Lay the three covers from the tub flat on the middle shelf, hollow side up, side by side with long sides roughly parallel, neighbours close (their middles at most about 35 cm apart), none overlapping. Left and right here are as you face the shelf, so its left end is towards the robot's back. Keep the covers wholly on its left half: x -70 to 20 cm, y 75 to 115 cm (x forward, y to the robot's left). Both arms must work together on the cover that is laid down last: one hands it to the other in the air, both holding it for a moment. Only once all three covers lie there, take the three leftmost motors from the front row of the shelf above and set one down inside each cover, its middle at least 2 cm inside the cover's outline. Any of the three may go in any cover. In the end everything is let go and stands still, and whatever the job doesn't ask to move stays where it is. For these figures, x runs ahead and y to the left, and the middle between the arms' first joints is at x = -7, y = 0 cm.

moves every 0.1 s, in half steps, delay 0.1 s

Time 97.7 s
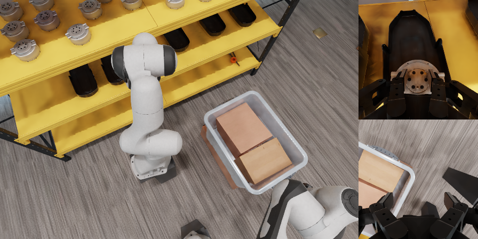C568 R609727252500600501445501416085e517630182 L441773461479575562595500531034e470649361

L497512506
L499508504500498500514
L500504500500500500512
L500502497500500500512
L500504494500500500507
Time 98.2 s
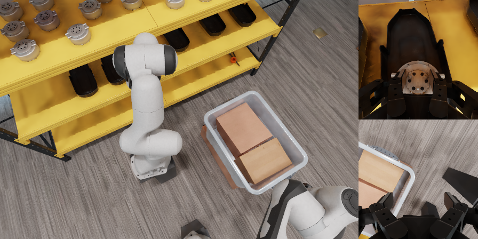C568 R609727252500600501445501416085e517630182 L441774462478575563595500532043e470651363

L501508493
L501508493
L500504497
hold
hold
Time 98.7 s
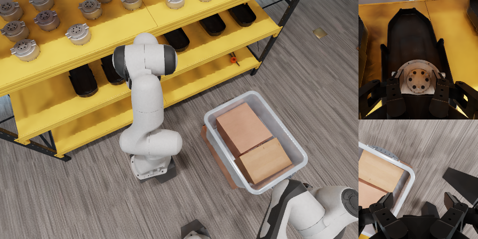C568 R609727252500600501445501416085e517630182 L440775461478575563595501532047e470651363

hold
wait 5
L511478472499504499500
L523456441497508497500
L528452421494508494500
L527470425492506494500
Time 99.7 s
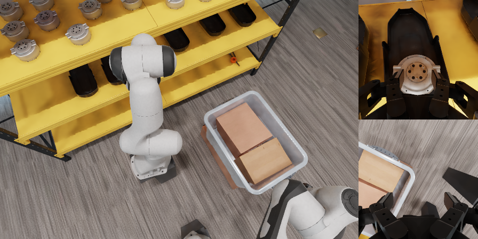C568 R609727252500600501445501416085e517630182 L444770454482576563596499529047e469646357

L528484438492506494500
L521488456496504496500
L519484451494502494500
L521488442490500493500
L533484431489500491500
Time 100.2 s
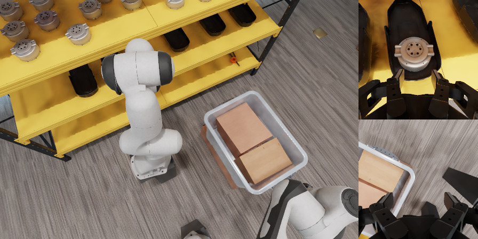C568 R609727252500600501445501416085e517630182 L449765440487580559597496526047e468637342

L521484451492500494500
L518484453492498494500
L521480448490498493500
L530472431487498490500
L519478448490498493500
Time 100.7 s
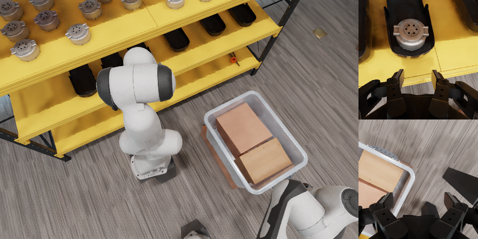C568 R609727252500600501445501416085e517630182 L456761426492585552596492527047e470631324

L516458445489494494500
L519438431486490491500
L516402419484488493500
L504390428487486493500
L492396455489486497500
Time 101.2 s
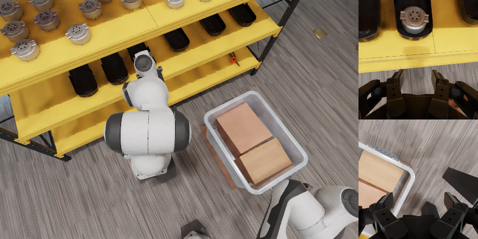C568 R609727252500600501445501416085e517630182 L459744410494590542593489536047e481632289

L486396466490488499500
L475390474494488503500
L470392479497488503500
L460396486499488504500
L459398490499490504500
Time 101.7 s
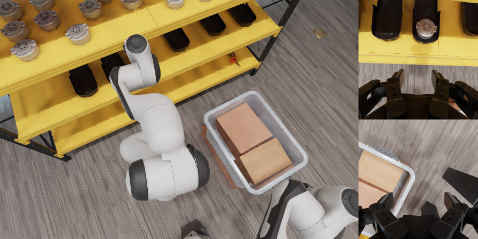C568 R609727252500600501445501416085e517630182 L453715403488592538588491548047e494643267

L452398494499492507500
L446400497500492506500e521498516
L438408503501492507500e514492525
L432412508503494508500
L425422515504496510500
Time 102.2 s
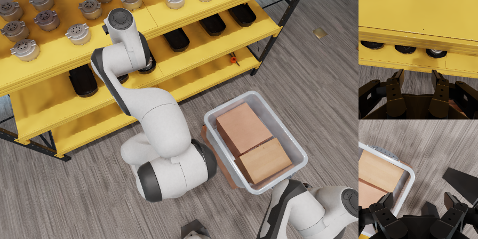C568 R609727252500600501445501416085e517630182 L438688403478590538583497555047e499644270

L419426518507496510500
L426448520506496508500
L439466521506498506500
L445474521506498506500
L459480513504500504500
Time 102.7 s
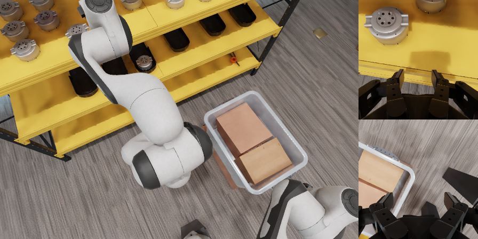C568 R609727252500600501445501416085e517630182 L419673408469585542581500558047e496638278

L459486515504500504500
L450490524506500506500
L433488530507498507500
L455494523
L462498524506500503500
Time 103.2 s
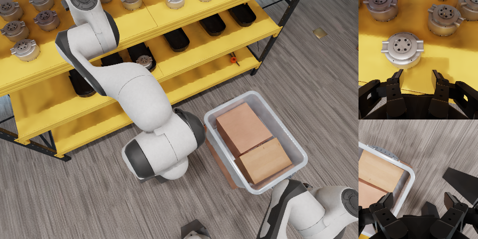C568 R609727252500600501445501416085e517630182 L404670414464581546580501560047e491634286

L453502527507498504500
L441506531508498506500
L455506525
L472502520504498501500
L477502514
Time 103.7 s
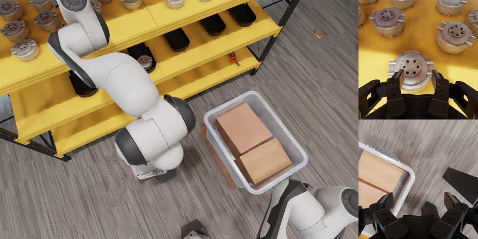C568 R609727252500600501445501416085e517630182 L392670421461577550579501561047e485631293

L477506517503498503500
L482506516
L487504510503500503500
L490502507
L490502507
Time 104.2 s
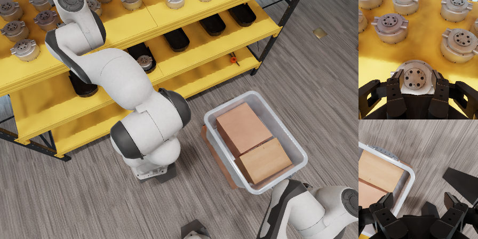C568 R609727252500600501445501416085e517630182 L387671424458575551578501562047e482630297

L490504507501500499500
L489502508
L492502506503498500500
L499502504
hold
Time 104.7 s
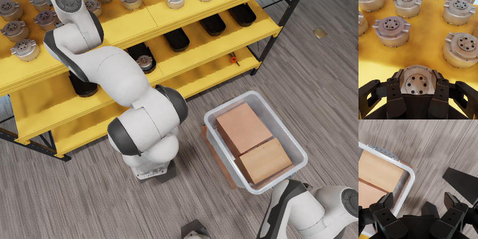C568 R609727252500600501445501416085e517630182 L384672426458575552578500563047e480630299

hold
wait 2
L504506493
L506512486500502500500
L504516490
L501516496
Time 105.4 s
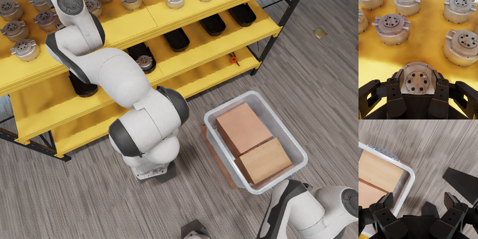C568 R609727252500600501445501416085e517630182 L385674424458575552578501563047e481630298

L503514503
L501512501
L500506503
L501506501
L501506501499502499460
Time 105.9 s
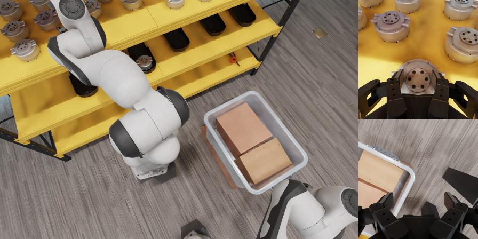C568 R609727252500600501445501416085e517630182 L385676424458574552578501563047e481630298

L501506501499502499460
L500506500499500499460
L499508499499500499466
L499508499499500499466
L499508499499500499466
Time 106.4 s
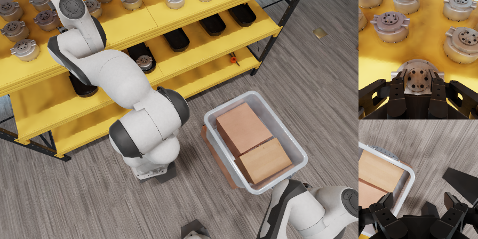C568 R609727252500600501445501416085e517630182 L385675424458574552578501562034e481630298

L499508499
L499508499
L499508499
L499508499
L499498499
L499490499
L499476499
L499462501
L500466503
L501482501
